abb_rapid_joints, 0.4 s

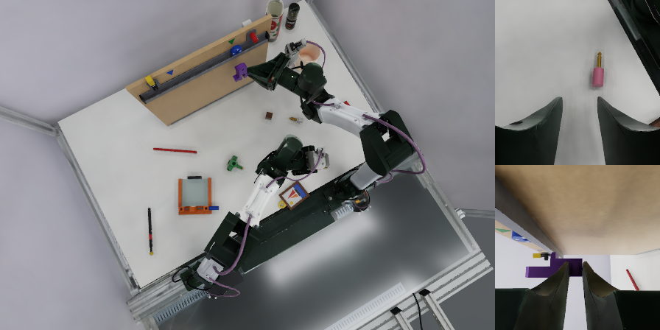R joints 7 105 56 48 -23 89, 494 -144 224, 87 50 0, 1 -2 -100, 14. L joints -63 123 81 2 41 33, 161 -209 53, -31 -81 -50, -92 39 -6, 40. Camera 166 55 958, 10 -6 -99, -49 -87 1
T_ROB_R: MoveAbsJ [7.4,105.2,56.3,47.7,-23.0,88.9], vmax, fine, tool0;
T_ROB_R: g_MoveTo 13.7;
T_ROB_L: MoveAbsJ [-62.7,122.5,80.7,1.6,40.8,33.1], vmax, fine, tool0;
T_ROB_L: g_MoveTo 39.5;

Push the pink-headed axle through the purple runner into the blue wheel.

T_ROB_R: MoveAbsJ [7.0,105.8,56.6,48.5,-21.8,90.1], vmax, fine, tool0;
T_ROB_R: g_MoveTo 0.0;
T_ROB_L: MoveAbsJ [-63.4,125.7,79.3,8.4,48.9,30.9], vmax, fine, tool0;
T_ROB_L: g_MoveTo 38.7;
